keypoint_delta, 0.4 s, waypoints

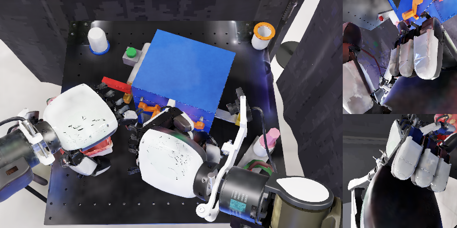R 17 540 199, -2 91 42, 99 8 -13, 54, tips 31 110 74, 32 31 80, 25 75 6, 39 75 -6, 52 74 -22. L -89 584 201, 55 83 -11, 55 -26 79, 61, tips 21 -111 72, 20 -26 75, 23 -72 9, 39 -70 -3, 56 -67 -12. Camera 721, 1 92 40, 100 -1 0

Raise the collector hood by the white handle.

R467514492536462566545455544t500500500i500501500 L470466531477525489477496468t500500500i500500500
